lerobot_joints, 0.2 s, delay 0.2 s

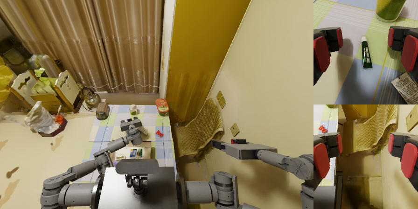R joints 124 47 98 90 -42 93 6, 263 -499 905, 58 1 -81, 0 -100 -1, 106. L joints -127 -113 152 -64 23 93 -79, 699 177 515, 69 22 -69, 27 -96 -3, 106. Camera -122 -49 1695, 66 -4 -75, -2 -100 3
{"right_j1.pos": 123.8, "right_j2.pos": 47.0, "right_j3.pos": 98.3, "right_j4.pos": 90.1, "right_j5.pos": -42.1, "right_j6.pos": 93.4, "right_j7.pos": 6.1, "right_grip.pos": 100, "left_j1.pos": -127.4, "left_j2.pos": -113.1, "left_j3.pos": 152.4, "left_j4.pos": -63.8, "left_j5.pos": 22.7, "left_j6.pos": 93.1, "left_j7.pos": -79.2, "left_grip.pos": 100}

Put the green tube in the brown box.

{"right_j1.pos": 123.8, "right_j2.pos": 47.0, "right_j3.pos": 98.3, "right_j4.pos": 90.1, "right_j5.pos": -42.1, "right_j6.pos": 93.4, "right_j7.pos": 6.1, "right_grip.pos": 100, "left_j1.pos": -127.3, "left_j2.pos": -115.3, "left_j3.pos": 153.0, "left_j4.pos": -57.9, "left_j5.pos": 24.4, "left_j6.pos": 91.7, "left_j7.pos": -83.7, "left_grip.pos": 100}
